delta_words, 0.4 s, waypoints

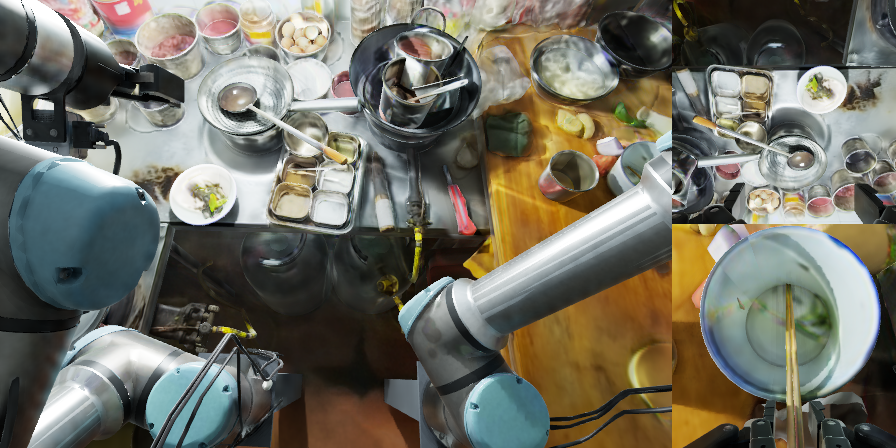R 782 818 398, 3 99 11, 98 -1 -21, 31. L -253 388 334, 1 89 46, -100 -1 5, 87. Camera 988, -1 93 38, 100 1 0

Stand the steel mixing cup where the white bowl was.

R left 16 up 69 away 4 tipnear 1 ccw 1 close 1
